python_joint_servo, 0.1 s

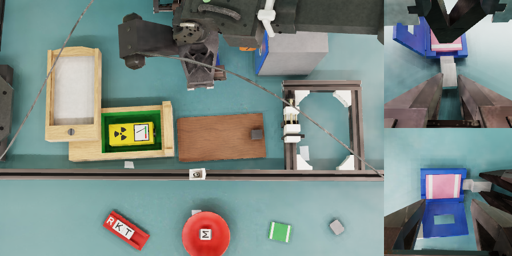R joints -12 33 -12 0 69 -18, 105 15 55, 0 0 -100, 100 9 0, 46. L joints 37 59 -28 -46 99 135, 155 23 14, -85 -4 -52, -4 100 -1, 13. Camera -162 14 804, 18 1 -98, 1 -100 -1
right.servo_j([-0.213, 0.573, -0.204, 0.008, 1.196, -0.311])
right.gripper.move(0.046)
left.servo_j([0.644, 1.023, -0.495, -0.800, 1.733, 2.351])
left.gripper.move(0.013)

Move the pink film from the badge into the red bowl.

right.servo_j([-0.213, 0.581, -0.206, 0.008, 1.195, -0.315])
right.gripper.move(0.047)
left.servo_j([0.646, 1.032, -0.496, -0.784, 1.734, 2.352])
left.gripper.move(0.000)
